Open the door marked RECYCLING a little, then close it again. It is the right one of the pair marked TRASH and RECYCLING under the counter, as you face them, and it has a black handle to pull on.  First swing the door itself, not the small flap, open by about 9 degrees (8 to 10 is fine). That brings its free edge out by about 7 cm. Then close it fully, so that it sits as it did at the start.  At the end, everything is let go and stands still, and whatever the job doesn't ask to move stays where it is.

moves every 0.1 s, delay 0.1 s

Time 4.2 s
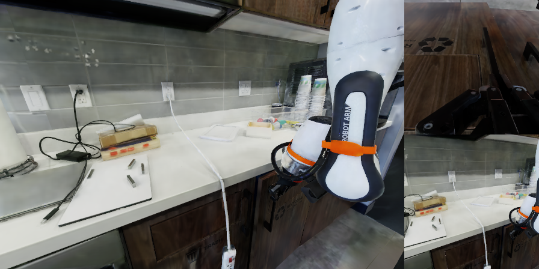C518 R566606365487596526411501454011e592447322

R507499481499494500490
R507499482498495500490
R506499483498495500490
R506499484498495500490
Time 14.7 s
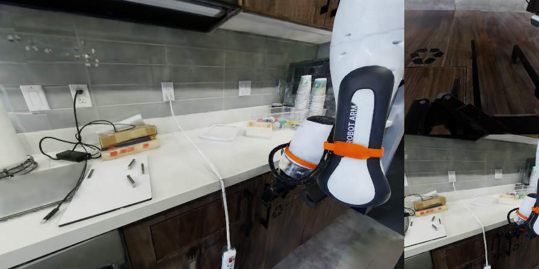C518 R562605359487596525410499457088e591445317

R520493496500503499500
R519494499500503499500
R518494502500504499500
R517495503501504499500
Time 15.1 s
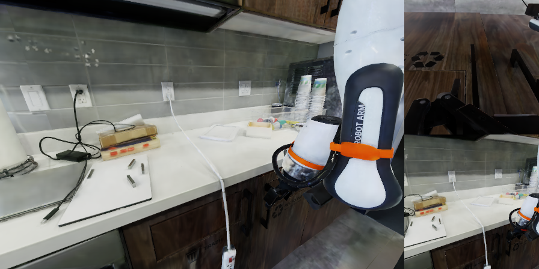C518 R563605357487596525410499457088e591445316

R517495504501503499500
R517496504501503499500
R515496503
R511497504
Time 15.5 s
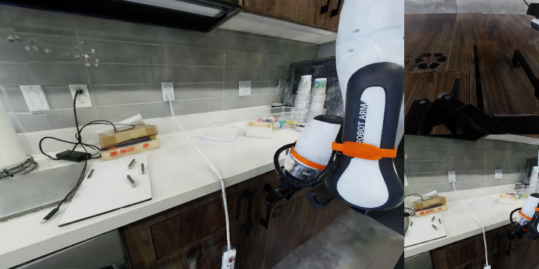C518 R565604357488596525409500458088e591444316

R507497504
R503499504
R501500503
R500501502
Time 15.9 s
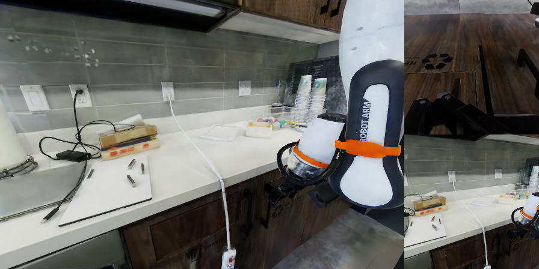C518 R568603358489596526408500460088e592443315

hold
hold
hold
hold
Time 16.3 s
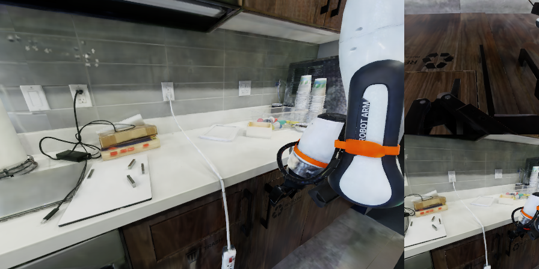C518 R568603358489596526409501460088e592443316

R498501500
R498501500
R498501500
R498501500
R498501503500500500460
R497501505500500500460
R497501508500500500460
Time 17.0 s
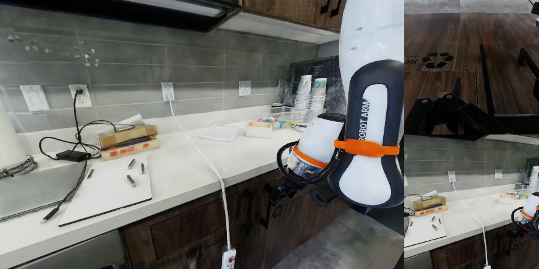C518 R568603358489596526409501459086e592443316

R498502510499500500460
R498502510499500499460
R499503510499500499460
R498504508498500499460
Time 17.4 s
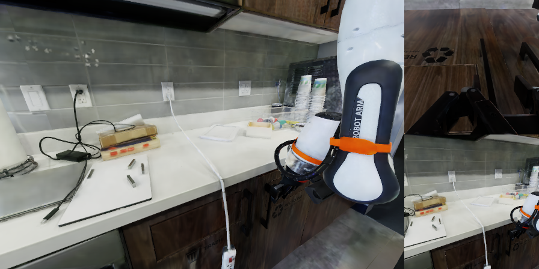C518 R567602361488595528408500460042e593443317

R499505506498499499463
R499505506498499498473
R498506505498499498482
R497506505498499498492
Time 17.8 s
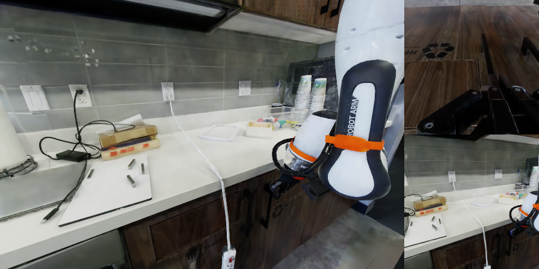C518 R566602364488595528408500460004e593443318

R497506506
R498506507
R498506508
R498506508
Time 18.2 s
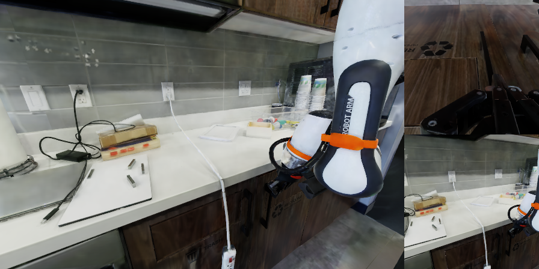C518 R565602365488595528408500460000e594443318

R499506507
R499506506
R499505506
R499505506
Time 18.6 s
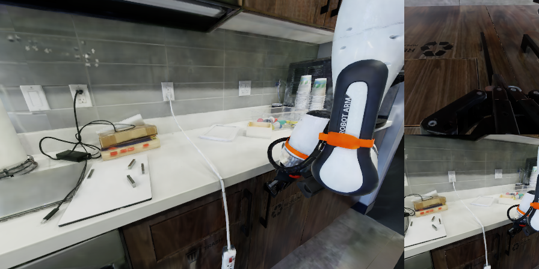C518 R565602366488596527408500460000e594443318

R499505506
R499505506
R499504506
R499503506
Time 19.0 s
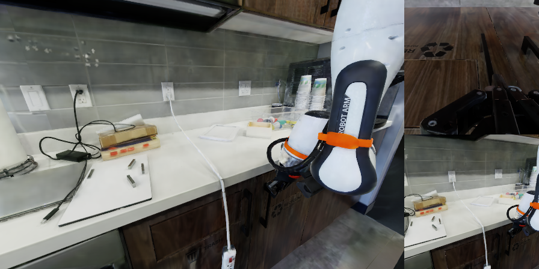C518 R565603366489596526409501459000e594444319

R498501506
R498500505
R498499505
R497499505
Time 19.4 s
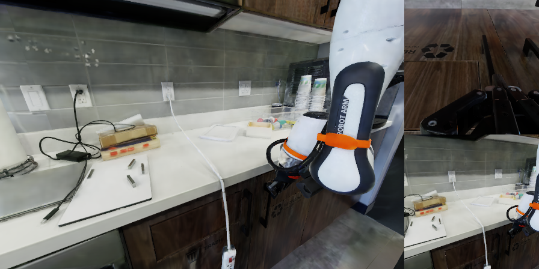C518 R565604366490596525409501458000e593444319

R497499505
R497499505
R497499505
R497499505
R497499505
R501499497501501501540
R504499491501501501540
R505498487501501501540
R506497482501501501540
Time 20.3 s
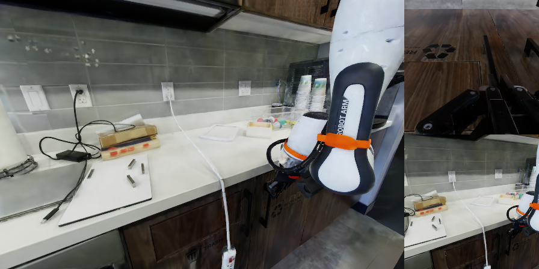C518 R566604366490596525409501459012e593444319

R509498477500501501540
R511498473500501500540
R511498471499500500540
R510497471499500500540
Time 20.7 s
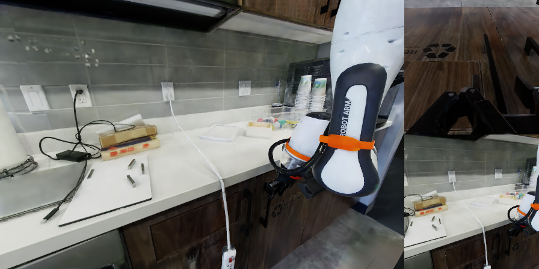C518 R566604366489596526409501459053e593444319

R510496472499500500531
R510495472500500500522
R509495473500501501513
R508494475
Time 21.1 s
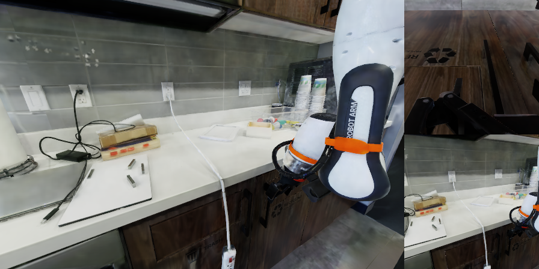C518 R568604363489596526409501459086e593444318

R507495478
R507495481
R506495482
R506495482
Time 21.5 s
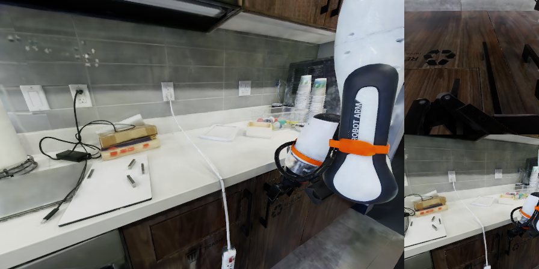C518 R568604361489596527409500459088e592444318

R506495483
R504495488
R502495494
R501496499
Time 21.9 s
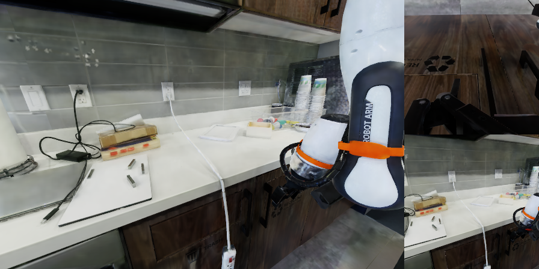C518 R569603357489596526409500460088e592444316

R500498502
R500500502
R500502502
R501503502
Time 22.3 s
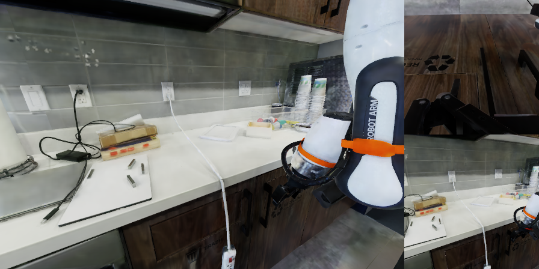C518 R570602357488596527408500460088e593442315

R501503502
R501503502
R501503502
R500503502
R500503502
R500503502
R500502502
R500502502
R499502501
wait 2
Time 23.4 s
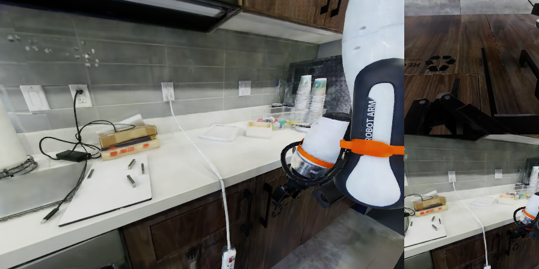C518 R570603357489596526408500460088e593443316

hold
hold
hold
hold
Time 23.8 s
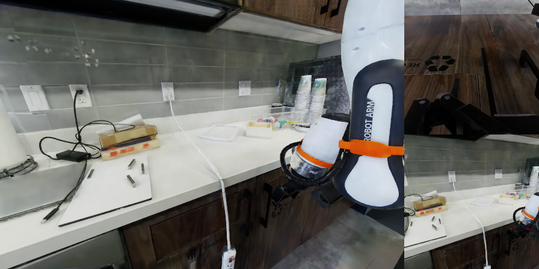C518 R569603357489596526408500460088e593443316

done
